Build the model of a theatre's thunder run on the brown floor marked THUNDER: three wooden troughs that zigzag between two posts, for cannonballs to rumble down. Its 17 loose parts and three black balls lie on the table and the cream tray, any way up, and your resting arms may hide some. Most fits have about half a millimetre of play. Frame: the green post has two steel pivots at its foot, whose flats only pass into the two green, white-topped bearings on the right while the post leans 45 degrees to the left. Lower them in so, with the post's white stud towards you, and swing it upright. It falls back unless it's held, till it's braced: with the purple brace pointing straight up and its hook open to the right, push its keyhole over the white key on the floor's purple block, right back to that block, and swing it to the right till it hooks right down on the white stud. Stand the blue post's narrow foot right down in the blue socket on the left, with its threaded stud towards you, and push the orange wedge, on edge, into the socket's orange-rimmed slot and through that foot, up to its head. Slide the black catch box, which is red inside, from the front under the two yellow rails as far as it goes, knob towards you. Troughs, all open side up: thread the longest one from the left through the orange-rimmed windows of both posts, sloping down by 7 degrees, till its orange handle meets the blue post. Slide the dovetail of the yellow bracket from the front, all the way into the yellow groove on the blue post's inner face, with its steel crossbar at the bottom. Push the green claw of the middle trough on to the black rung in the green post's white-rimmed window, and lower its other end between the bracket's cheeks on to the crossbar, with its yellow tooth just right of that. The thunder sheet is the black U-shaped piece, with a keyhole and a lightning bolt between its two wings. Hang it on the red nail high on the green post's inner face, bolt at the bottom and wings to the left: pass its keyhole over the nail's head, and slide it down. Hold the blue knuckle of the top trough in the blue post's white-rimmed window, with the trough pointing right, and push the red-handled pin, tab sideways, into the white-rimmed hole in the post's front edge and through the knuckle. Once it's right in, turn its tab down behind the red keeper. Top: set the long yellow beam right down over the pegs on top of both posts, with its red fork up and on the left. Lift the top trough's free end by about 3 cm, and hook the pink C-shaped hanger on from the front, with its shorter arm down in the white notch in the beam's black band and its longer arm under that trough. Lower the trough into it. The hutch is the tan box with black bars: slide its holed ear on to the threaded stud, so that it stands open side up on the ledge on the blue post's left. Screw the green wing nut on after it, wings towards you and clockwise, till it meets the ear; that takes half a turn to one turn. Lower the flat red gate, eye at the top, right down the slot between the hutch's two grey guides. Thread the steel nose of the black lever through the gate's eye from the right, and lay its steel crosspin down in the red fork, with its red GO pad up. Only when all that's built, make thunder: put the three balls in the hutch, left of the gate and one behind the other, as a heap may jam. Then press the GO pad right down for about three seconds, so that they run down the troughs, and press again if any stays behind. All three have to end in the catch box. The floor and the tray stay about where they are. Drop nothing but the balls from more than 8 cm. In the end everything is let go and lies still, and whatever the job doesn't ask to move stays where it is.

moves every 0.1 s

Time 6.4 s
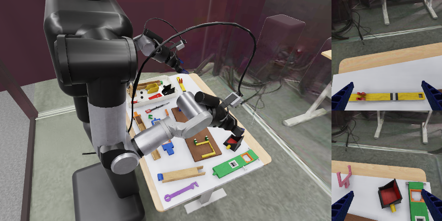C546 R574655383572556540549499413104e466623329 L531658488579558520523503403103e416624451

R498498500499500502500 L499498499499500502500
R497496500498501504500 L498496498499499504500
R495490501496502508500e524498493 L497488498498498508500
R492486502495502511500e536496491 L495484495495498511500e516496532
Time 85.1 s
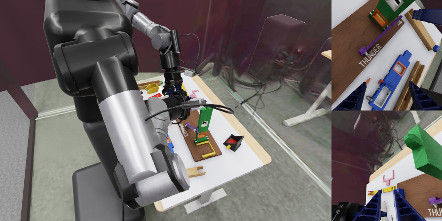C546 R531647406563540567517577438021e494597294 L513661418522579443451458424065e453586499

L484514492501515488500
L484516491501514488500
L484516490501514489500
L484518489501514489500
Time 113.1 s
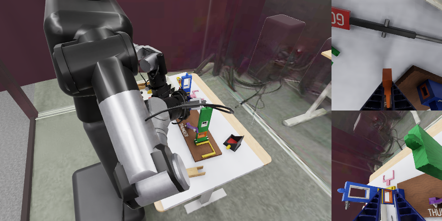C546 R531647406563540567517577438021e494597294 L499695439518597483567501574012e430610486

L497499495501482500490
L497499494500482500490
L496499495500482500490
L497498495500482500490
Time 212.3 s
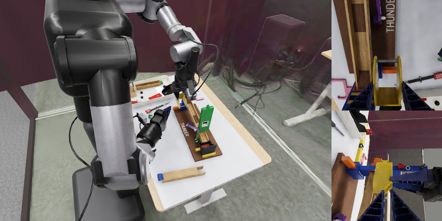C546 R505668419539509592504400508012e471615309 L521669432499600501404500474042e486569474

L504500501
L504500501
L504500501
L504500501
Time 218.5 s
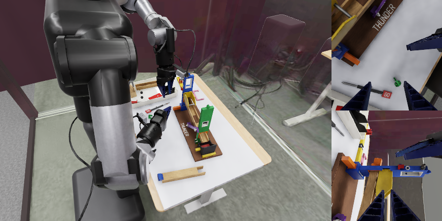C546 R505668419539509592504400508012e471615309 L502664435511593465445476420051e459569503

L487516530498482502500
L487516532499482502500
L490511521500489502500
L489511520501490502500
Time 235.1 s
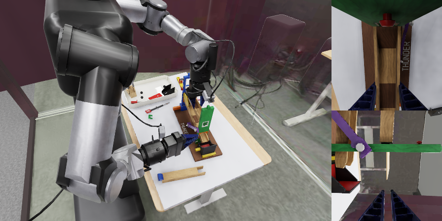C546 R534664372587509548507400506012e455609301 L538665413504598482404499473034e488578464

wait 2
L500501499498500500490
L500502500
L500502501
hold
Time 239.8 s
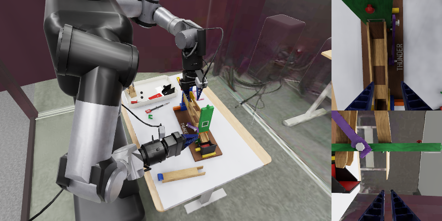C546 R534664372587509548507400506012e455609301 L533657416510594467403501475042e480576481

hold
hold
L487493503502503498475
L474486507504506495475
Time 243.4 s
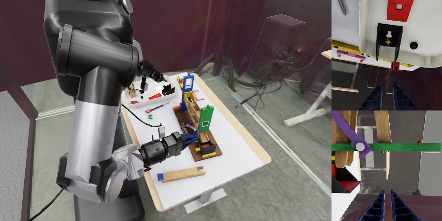C546 R534664372587509548507400506012e455609301 L500679484557575533440511579018e442584505

L498515511507503501500e493515495
L498513507506503501500e492515495
L498511507505502500500
L499509504504502500500
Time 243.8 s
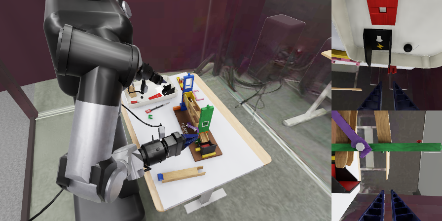C546 R534664372587509548507400506012e455609301 L500684487558572537443504582018e440588503

L499507504
L499507503502501500500
L500508501503501500500
L498509500
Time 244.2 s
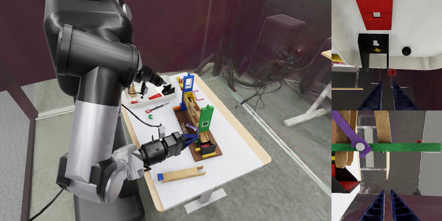C546 R534664372587509548507400506012e455609301 L501686488559571538444501583018e441590502

L499507501502501501500
L499504501
L499502500e495503499
Le495503500
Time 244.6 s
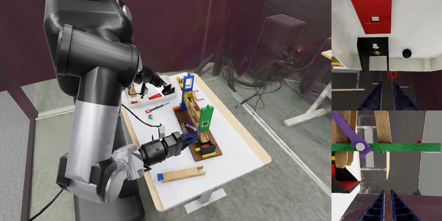C546 R534664372587509548507400506012e455609301 L501687488559571539445500584018e440592501

L498501501
hold
hold
L504506505
L508511507
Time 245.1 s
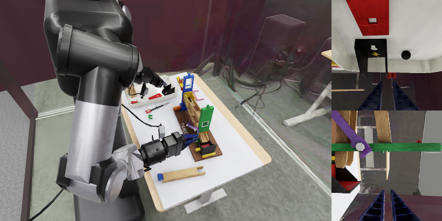C546 R534664372587509548507400506012e455609301 L501689489559571539445500584018e440592501

L509511506
L508508505
L507506505
L506506504
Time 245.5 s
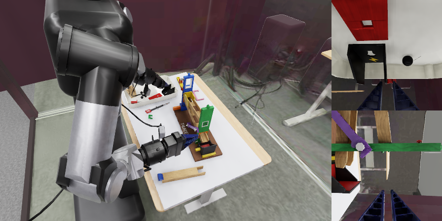C546 R534664372587509548507400506012e455609301 L504692491559571539445499584018e441594499

L505505503
L505505502
L506505502
L505504502
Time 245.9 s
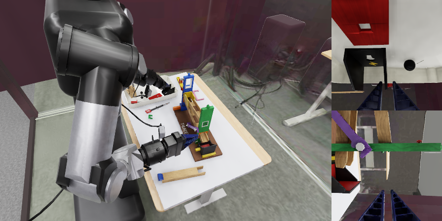C546 R534664372587509548507400506012e455609301 L506694492559571539445499584018e442595498

L503502502
L502501500
hold
hold
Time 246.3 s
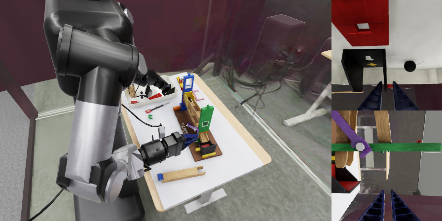C546 R534664372587509548507400506012e455609301 L506695492559571539445499584018e442595498

hold
L501500500500499501482
L501499500500499501482
L502499500500500500493
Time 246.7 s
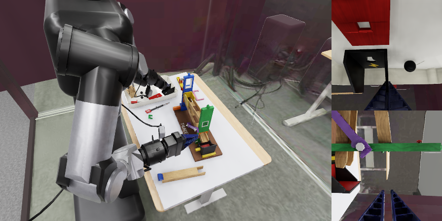C546 R534664372587509548507400506012e455609301 L506695492558571540444499583003e443595498

hold
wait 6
L500496500
L500492500
L499485500
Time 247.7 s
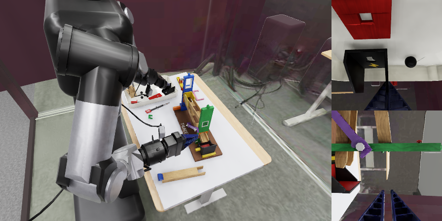C546 R534664372587509548507400506012e455609301 L506693492558571539445499583003e443593499

L499479499
L496476489499500499497
L493475479498500499497
L490480470495499500497
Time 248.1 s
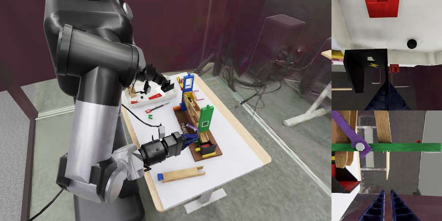C546 R534664372587509548507400506012e455609301 L504683487558571538444501583003e442590502

L490483468493498500497
L491486469493498500497
L491486469491498500497e506498500
L493486466489497499497e507497500
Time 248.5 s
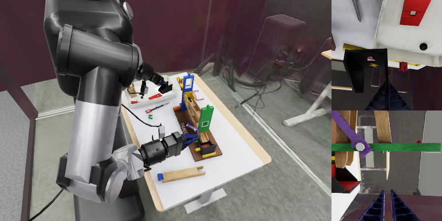C546 R534664372587509548507400506012e455609301 L501677475558575532441511580003e442589502

L496486469490497499497
L498486469487496500497
L501484467483495500497
L502488478489497500497
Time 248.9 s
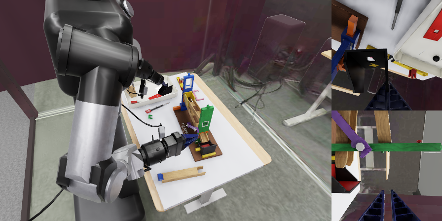C546 R534664372587509548507400506012e455609301 L501672463557580521437525573003e444588502

L503489481489497500497
L503487477484495501497
L507484474482494501497
L508484476482493501497
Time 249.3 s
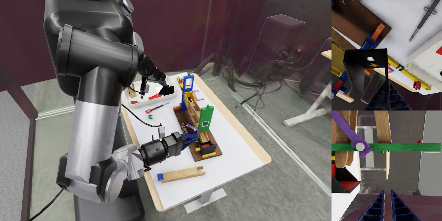C546 R534664372587509548507400506012e455609301 L502667454554584507431539561003e444584504

L510485478482493502497
L510486479482493503497
L512486480483493503497
L512487480483493504497
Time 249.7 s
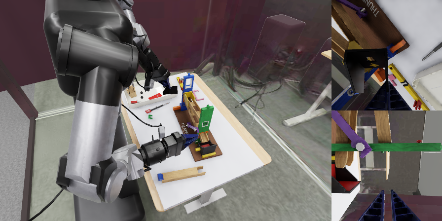C546 R534664372587509548507400506012e455609301 L506662444549587490423549541003e445580506

L513488482483493505497
L514489484484493505497
L515490485484493505497
L514490484484493506497
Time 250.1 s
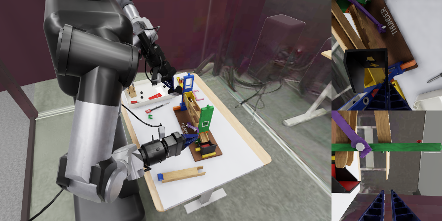C546 R534664372587509548507400506012e455609301 L511658437543586473415549521003e447576506

L515491485485492507497
L516491484485492508497
L517492482484493508497e514492497
L518492483485494508497
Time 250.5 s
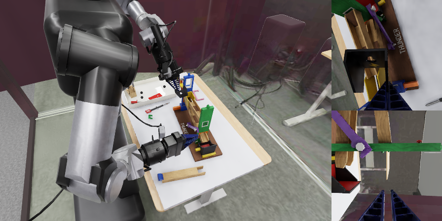C546 R534664372587509548507400506012e455609301 L517654429536583458409541501003e452574505

L517495483486494510497
L517496482486493510497
L519497480486493510497
L520498479486494511497
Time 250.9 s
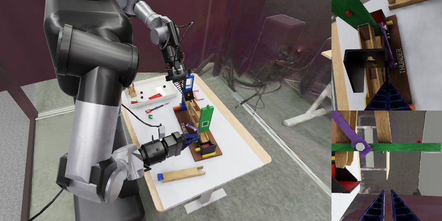C546 R534664372587509548507400506012e455609301 L523653421528578444404524486003e458574502

L522500476487494511497
L523502476489495511497
L515503482492497507497
L513504486495497504497
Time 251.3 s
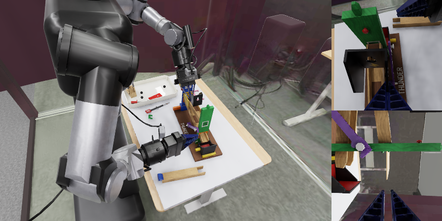C546 R534664372587509548507400506012e455609301 L531653412522573435403510478003e466579495

L509506485496498504497
L507506484496499504497
L506505489497499504497
L504504491498499503497
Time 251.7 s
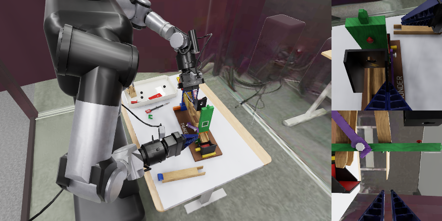C546 R534664372587509548507400506012e455609301 L534655407520571432403504476003e469583490

L503503493
L503502494499500501497
L503502494e501509493
L502502493499500501497e501510493
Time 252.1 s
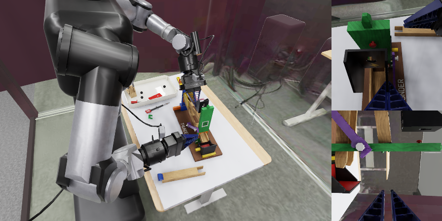C546 R534664372587509548507400506012e455609301 L535656405519570432403503475003e470585488

L501504492
L501504494499499502497
L500502497
L499501499
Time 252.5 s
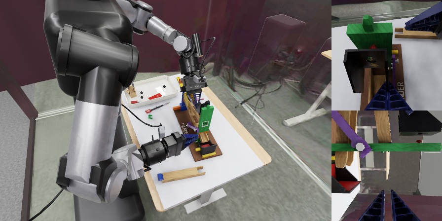C546 R534664372587509548507400506012e455609301 L536657403519570431403501474003e471587486

L498500499
L498500498
L498500498
L498500498
L498500498
L498500498
L498500498
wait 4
L500501498
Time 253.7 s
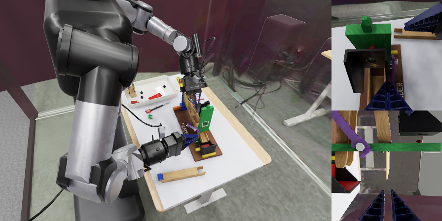C546 R534664372587509548507400506012e455609301 L536657403519570431403500474003e471587486

L501501496499500500497
L501501496
L502500498
L503500499
